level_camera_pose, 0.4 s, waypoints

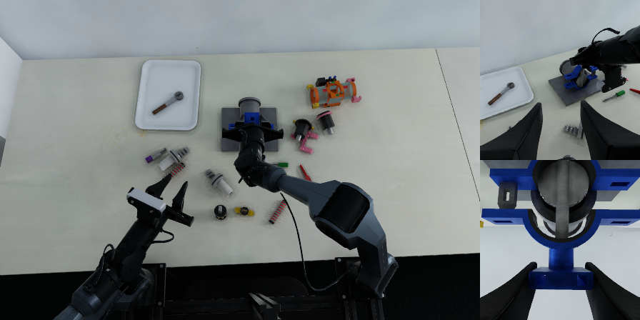R 45 858 432, 1 50 87, -100 -1 1, 44. L -144 780 221, 42 23 88, 90 0 -43, 42. Camera 993, 1 94 34, 100 -1 0
R511715358501550587400499501044 L464695305542523588590500457042

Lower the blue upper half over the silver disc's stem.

R511715358500550587400499501000 L464695305542522588590500457042
